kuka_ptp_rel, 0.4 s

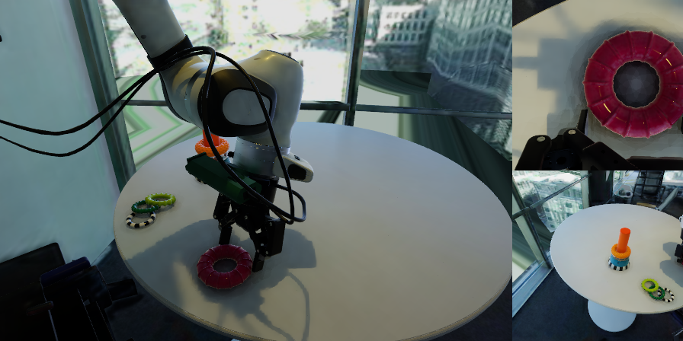R joints 0 23 -8 -131 -1 137 -10, 437 -80 8, -31 -3 -95, -8 100 -1, 88. Camera 203 -435 410, 54 70 -47, 78 -62 -2

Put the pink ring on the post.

PTP_REL {A1 0.00, A2 -1.09, A3 -0.12, A4 -2.09, A5 -0.23, A6 0.95, A7 0.04}
GRIP(88.0)
